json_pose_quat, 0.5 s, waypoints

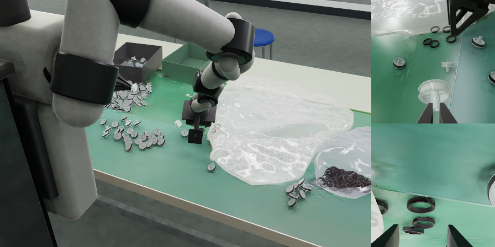R 487 -139 29, 48 14 -87, -27 96 1, 33. L 450 104 131, 28 -90 -32, -94 -20 -27, 4. Camera -441 -506 692, 76 34 -55, 41 -91 0
{"right": {"position": [0.487, -0.139, 0.029], "rotation": [0.253, -0.129, 0.958, 0.040], "gripper": 0.033}, "left": {"position": [0.450, 0.104, 0.131], "rotation": [0.275, 0.579, -0.569, 0.514], "gripper": 0.004}}

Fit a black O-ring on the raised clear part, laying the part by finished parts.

{"right": {"position": [0.496, -0.138, 0.004], "rotation": [0.253, -0.133, 0.958, 0.040]}, "left": {"position": [0.450, 0.104, 0.130], "rotation": [0.275, 0.579, -0.569, 0.515], "gripper": 0.000}}
